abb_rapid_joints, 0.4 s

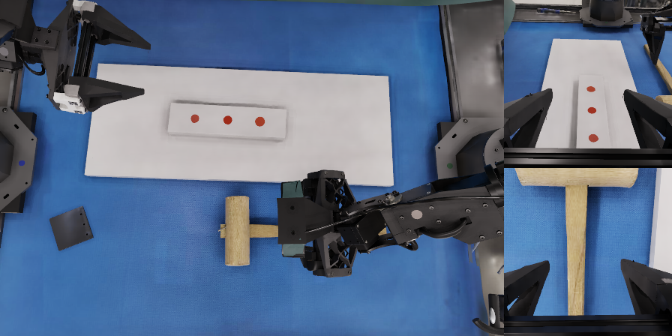R joints 22 1 37 -16 29 32, -108 -103 73, 1 40 -91, 100 3 2, 65. L joints 47 -17 66 63 -61 -39, 105 149 192, -6 -98 -17, -100 6 3, 65. Camera -138 -2 666, 20 -3 -98, 1 -100 4
T_ROB_R: MoveAbsJ [21.9,0.9,37.2,-16.3,29.0,32.5], vmax, fine, tool0;
T_ROB_R: g_MoveTo 64.6;
T_ROB_L: MoveAbsJ [46.9,-17.1,65.8,63.5,-60.8,-39.1], vmax, fine, tool0;
T_ROB_L: g_MoveTo 65.0;

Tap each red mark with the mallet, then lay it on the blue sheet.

T_ROB_R: MoveAbsJ [23.1,-3.8,35.3,-14.1,34.3,30.1], vmax, fine, tool0;
T_ROB_R: g_MoveTo 65.4;
T_ROB_L: g_MoveTo 65.8;
